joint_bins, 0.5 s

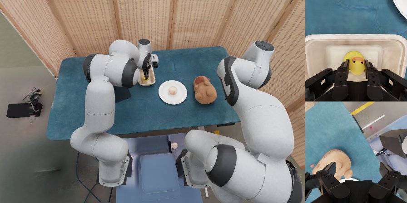R joints -15 -42 -9 -153 -6 111 51, 300 -386 307, 0 0 -100, -90 43 0, 85. L joints -16 33 0 -110 0 143 19, 601 76 44, 0 0 -100, -98 -17 0, 29. Camera -193 20 1086, 48 0 -88, 2 -100 1

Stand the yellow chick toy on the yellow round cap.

128 128 128 128 128 128 128 255 128 128 128 128 128 128 128 1
